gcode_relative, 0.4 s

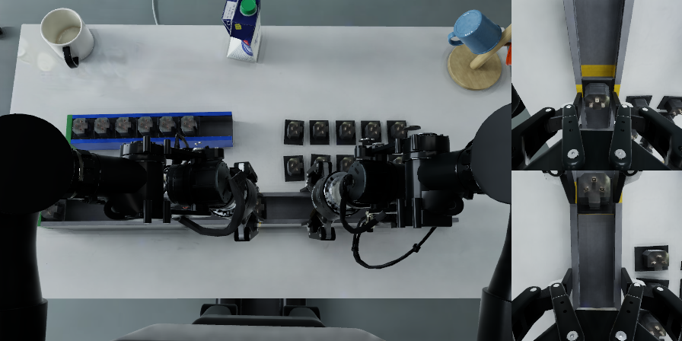R 273 -110 57, 0 25 -97, 100 -1 0, 62. L 272 -13 76, 0 -31 -95, 100 -1 0, 44. Camera 149 -1 904, 23 -1 -97, -1 -100 1

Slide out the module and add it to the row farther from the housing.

T1 G91 G1 X-0.9 Y4.6 Z9.0 A0.0 B-0.2 C0.3 S77.7
T2 G91 G1 X0.0 Y13.0 Z0.6 A0.1 B0.0 C0.0 S78.3
